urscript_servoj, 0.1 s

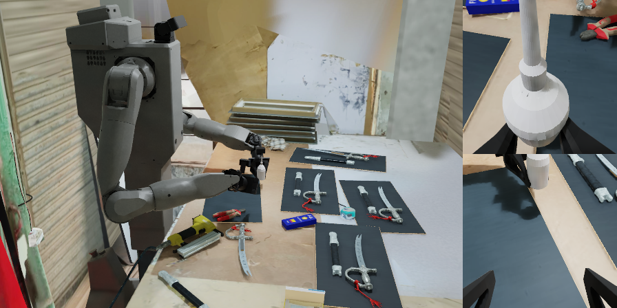R joints 4 -26 27 110 1 -24 47, 421 20 120, 23 84 -50, 96 -27 0, 79. L joints -4 41 -13 -93 11 3 64, 470 219 83, 17 -85 -50, -98 -21 2, 36. Camera 540 -1752 914, -10 93 -34, 99 11 0
servoj([0.0777, -0.4588, 0.4750, 1.9162, 0.0183, -0.4265, 0.8234]) # right
rq_move(31) # right
servoj([-0.0707, 0.7124, -0.2303, -1.6271, 0.2004, 0.0605, 1.1219]) # left
rq_move(153) # left

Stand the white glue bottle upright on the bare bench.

servoj([0.1834, -0.4672, 0.4434, 2.0091, 0.0520, -0.5210, 0.7211]) # right
rq_move(27) # right
servoj([-0.1240, 0.7281, -0.1665, -1.6157, 0.2266, 0.0438, 1.0879]) # left
rq_move(255) # left
